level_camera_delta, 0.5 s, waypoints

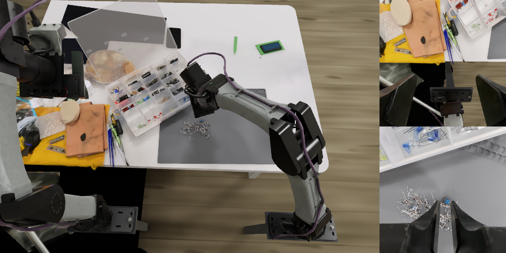R 37 768 407, -13 91 38, 95 1 30, 15. L -304 500 320, 2 89 46, 100 -1 -3, 87. Camera 814, 0 91 42, 100 0 0

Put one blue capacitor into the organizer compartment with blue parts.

R505526493495500496499 L500500500
